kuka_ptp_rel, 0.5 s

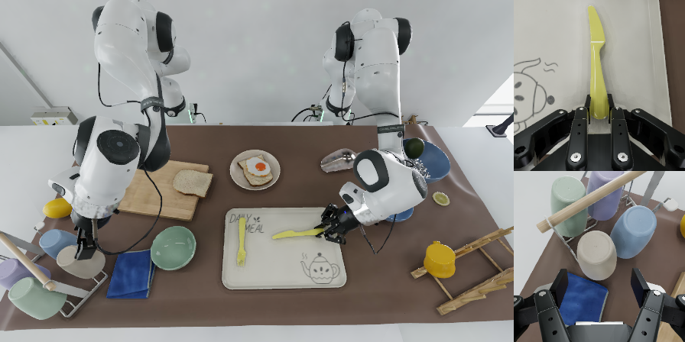R joints 16 31 -15 -80 -31 117 86, 757 -462 195, 22 -57 -79, -93 -37 1, 74. L joints -29 35 19 -94 -51 122 110, 672 192 20, 0 -52 -86, -100 0 0, 23. Camera 981 -35 795, -59 3 -81, 3 100 1

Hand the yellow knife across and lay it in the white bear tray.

R: PTP_REL {A1 0.32, A2 -0.11, A3 -0.42, A4 -0.18, A5 0.20, A6 0.07, A7 -0.06}
R: GRIP(74.4)
L: GRIP(0.0)
